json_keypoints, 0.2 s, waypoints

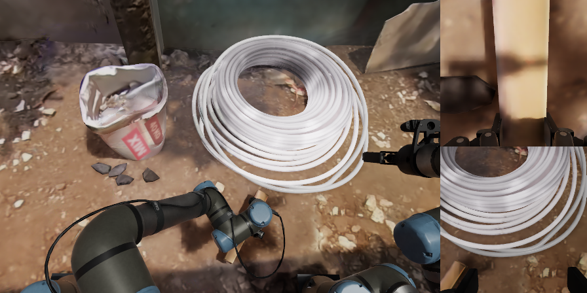R 376 -499 575, 46 -1 -89, -1 -100 1, 88. L 244 -173 120, 2 -1 -100, -50 -87 0, 42. Camera 56 8 1223, 46 -7 -89, 0 -100 7
{"right": {"points": [320.1, -497.2, 681.7, 376.4, -445.0, 574.9, 375.1, -552.6, 575.8]}, "left": {"points": [241.4, -172.0, 240.2, 228.1, -200.3, 120.3, 259.1, -146.3, 120.3]}}

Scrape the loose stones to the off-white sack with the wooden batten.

{"left": {"points": [241.3, -172.7, 234.1, 238.0, -183.3, 114.1, 248.8, -164.5, 114.1]}}
